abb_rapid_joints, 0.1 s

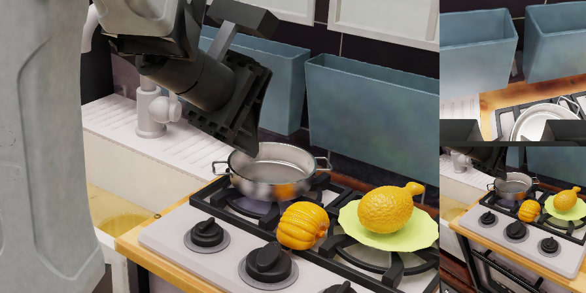R joints 27 96 54 -4 31 27, 389 121 50, 77 -18 -62, -22 -98 2, 22. Camera -146 -274 398, 69 56 -46, 63 -77 0
MoveAbsJ [27.2,95.9,54.0,-4.0,31.0,26.5], vmax, fine, tool0;
g_MoveTo 22.1;

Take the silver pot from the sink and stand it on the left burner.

MoveAbsJ [27.2,95.3,53.6,-4.0,30.9,26.5], vmax, fine, tool0;
g_MoveTo 19.6;
